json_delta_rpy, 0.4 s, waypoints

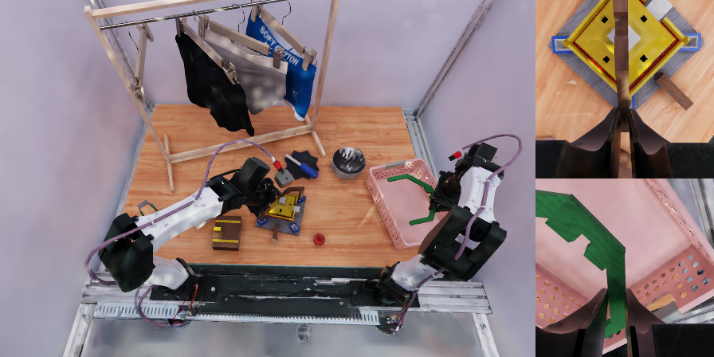R 242 -471 120, 22 -12 -97, -46 -89 1, 14. L 235 59 122, 34 -51 -79, -84 -54 -1, 8. Camera -165 40 956, 51 2 -86, 2 -100 -1

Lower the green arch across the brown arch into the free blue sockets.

{"right": {"position": {"x": -0.9, "y": 0.2, "z": -0.5}, "rotation": {"roll": 0.3, "pitch": 0.2, "yaw": 0.2}, "grip": 0.00}, "left": {"position": {"x": -2.0, "y": 1.3, "z": -15.3}, "rotation": {"roll": 0.0, "pitch": 0.2, "yaw": 0.1}, "grip": 0.00}}
